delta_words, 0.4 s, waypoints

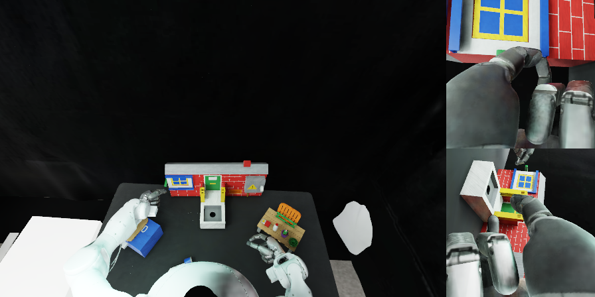R 151 1016 380, -91 33 26, -42 -69 -59, 28, tips -52 -73 199, -49 -109 198, -26 -72 102, -8 -80 92, 10 -88 83. L -286 1071 676, 83 20 52, -44 81 40, 0, tips -37 93 184, -39 99 185, -23 77 100, -6 82 91, 13 89 80. Camera 1183, 2 73 68, 100 -3 0

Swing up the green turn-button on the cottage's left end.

R left 115 down 9 away 12 tipnear 13 ccw 5 tipleft 11 open 2t500500500i500500500 L right 1 up 35 away 15 tipaway 1 tipright 1t500500500r500500500
